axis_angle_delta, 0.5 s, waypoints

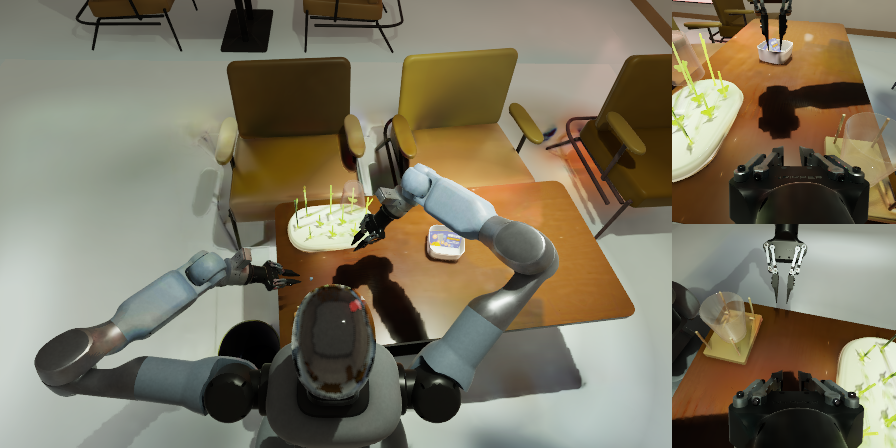R 452 -69 189, -21 56 -80, 94 35 0, 20. L 372 110 126, 21 -77 -61, -96 -27 0, 22. Camera -174 7 1234, 56 -1 -83, 0 -100 1

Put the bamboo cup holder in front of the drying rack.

right position: -11.8 2.5 -4.4; rotation: -0.33 -0.18 0.93 15.0; gripper: 2.2
left position: -12.9 4.2 -0.5; rotation: -0.02 -0.01 -1.00 34.5; gripper: 2.2
